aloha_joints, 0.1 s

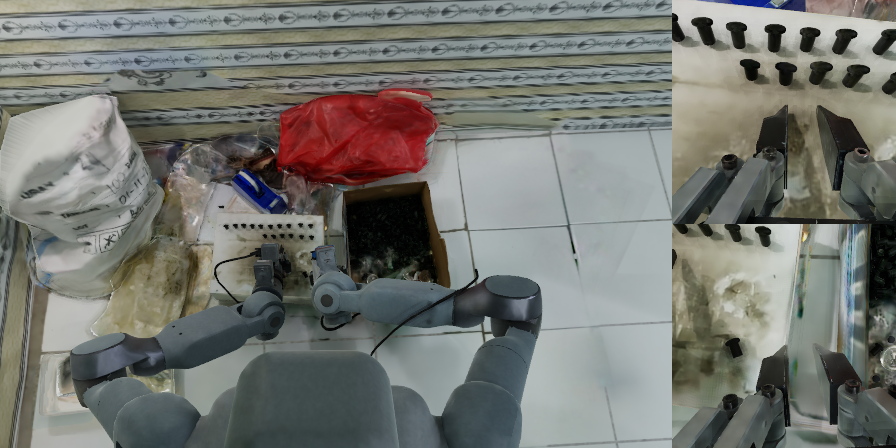R joints -16 65 -65 98 106 -10 67, 411 1 160, 41 6 -91, 17 -99 1, 18. L joints 36 -53 50 -89 -76 -7 -50, 484 134 116, 73 -2 -68, 4 -100 6, 19. Camera 49 -18 1552, 33 0 -94, 0 -100 0
[0.634, -0.920, 0.874, -1.550, -1.322, -0.118, -0.864, 0.19, -0.271, 1.133, -1.127, 1.706, 1.858, -0.177, 1.170, 0.17]

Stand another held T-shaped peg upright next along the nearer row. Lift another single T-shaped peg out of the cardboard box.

[0.602, -0.973, 0.786, -1.567, -1.492, 0.025, -0.938, 0.17, -0.296, 1.096, -1.074, 1.736, 1.894, -0.078, 1.254, 0.18]
